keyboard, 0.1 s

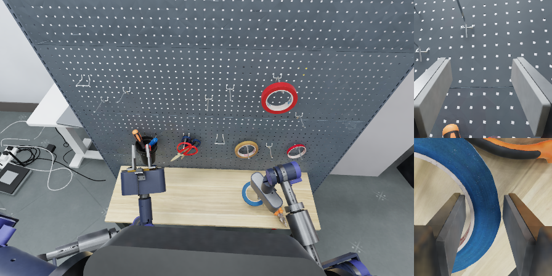R 244 1012 448, 10 98 16, 52 8 -85, 26. L -249 704 519, -7 -64 76, 100 -1 8, 44. Camera 1092, 0 78 63, 100 1 0

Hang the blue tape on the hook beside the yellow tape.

R> d4 r5 w1 i3 q2 l2 x26 L> x1
